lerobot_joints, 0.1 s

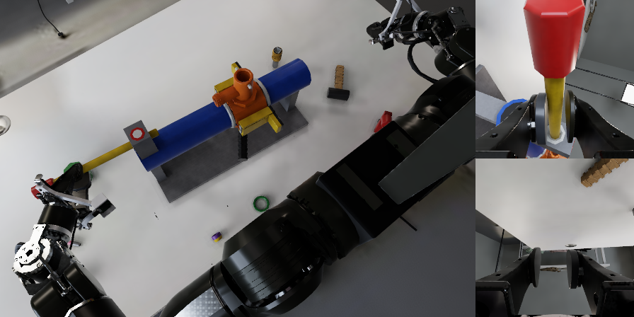R joints -7 53 18 75 54 15 -41, 314 -470 156, 76 -11 -64, 15 99 1, 35. L joints -9 -63 10 73 33 -8 -46, 357 335 221, 76 -56 -32, 36 -3 93, 16. Camera -6 206 852, 30 -21 -93, -58 -82 0
{"right_j1.pos": -7.0, "right_j2.pos": 52.5, "right_j3.pos": 18.0, "right_j4.pos": 74.7, "right_j5.pos": 54.3, "right_j6.pos": 15.2, "right_j7.pos": -41.0, "right_grip.pos": 42, "left_j1.pos": -9.4, "left_j2.pos": -63.0, "left_j3.pos": 10.4, "left_j4.pos": 72.6, "left_j5.pos": 32.6, "left_j6.pos": -8.4, "left_j7.pos": -46.1, "left_grip.pos": 20}

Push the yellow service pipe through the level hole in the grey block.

{"right_j1.pos": -7.0, "right_j2.pos": 52.5, "right_j3.pos": 18.0, "right_j4.pos": 74.7, "right_j5.pos": 54.3, "right_j6.pos": 15.2, "right_j7.pos": -41.0, "right_grip.pos": 42, "left_j1.pos": -6.3, "left_j2.pos": -62.6, "left_j3.pos": 9.6, "left_j4.pos": 78.5, "left_j5.pos": 31.8, "left_j6.pos": -9.3, "left_j7.pos": -41.5, "left_grip.pos": 2}
